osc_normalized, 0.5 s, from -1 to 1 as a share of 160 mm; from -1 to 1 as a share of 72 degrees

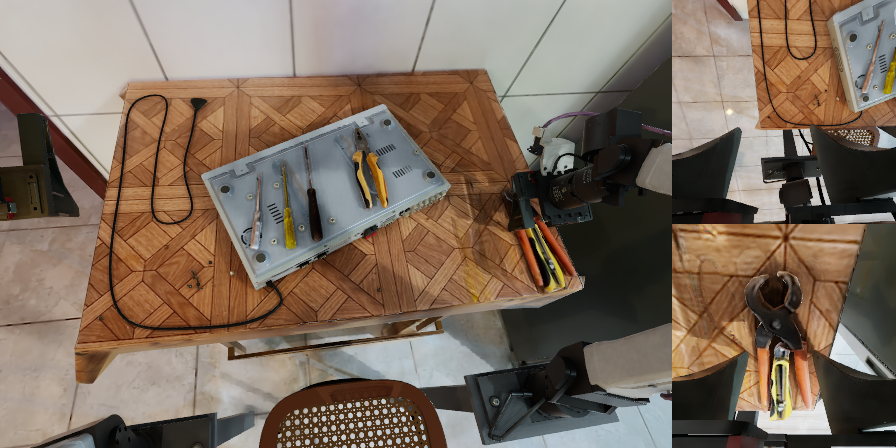R 294 -404 16, 31 1 -95, 2 -100 0, 80. L 278 359 229, 48 -1 -87, 1 -100 1, 86. Camera 46 58 589, 44 -12 -89, -13 -99 7

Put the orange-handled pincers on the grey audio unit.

[-0.001, 0.000, -0.004, 0.005, 0.000, -0.003, 0.12, 0.000, 0.000, 0.000, 0.000, 0.000, 0.000, -1.00]
